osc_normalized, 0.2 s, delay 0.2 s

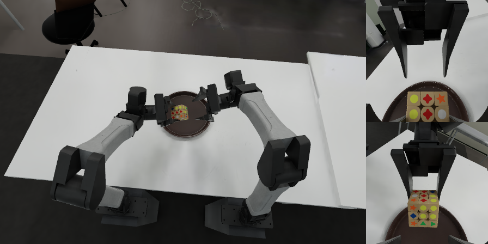R 378 -18 167, -5 89 -44, 91 22 34, 74. L 365 64 146, 31 -90 -31, -92 -19 -35, 52. Camera -22 20 820, 46 2 -89, 8 -100 2

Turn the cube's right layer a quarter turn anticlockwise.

[0.001, -0.001, 0.003, 0.001, 0.007, -0.006, -1.00, -0.001, -0.001, 0.004, 0.000, 0.000, 0.000, 0.67]
